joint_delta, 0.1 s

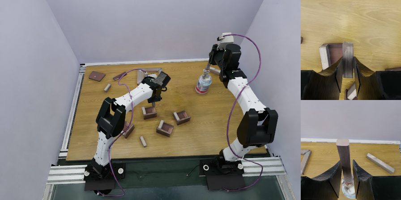R joints 1 92 79 3 -3 1, 517 -287 313, 98 6 -19, 6 -100 -1, 18. L joints -42 119 100 -50 -25 -46, 379 37 96, 51 10 -86, 18 -98 -1, 17. Camera -171 49 970, 53 0 -85, -4 -100 -2

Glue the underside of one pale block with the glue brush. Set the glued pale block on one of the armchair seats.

R486497475525499496482 L499511481524496488483
